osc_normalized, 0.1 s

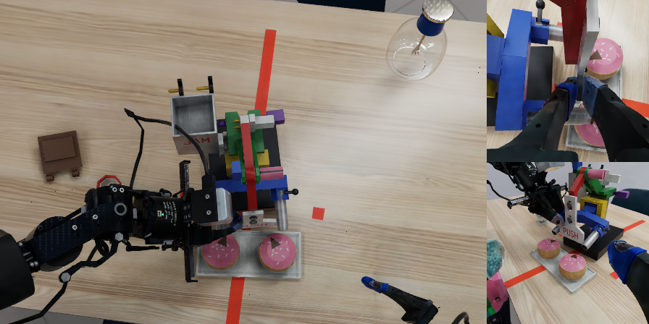R 128 -142 159, 59 81 3, 81 -59 -1, 90. L 237 6 96, 18 -78 -59, -98 -20 -3, 5. Camera 60 -25 895, 32 4 -95, 12 -99 0

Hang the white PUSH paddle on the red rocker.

[0.000, 0.000, 0.000, 0.000, 0.000, 0.000, -0.99, -0.002, 0.003, -0.014, 0.000, 0.000, 0.000, 1.00]
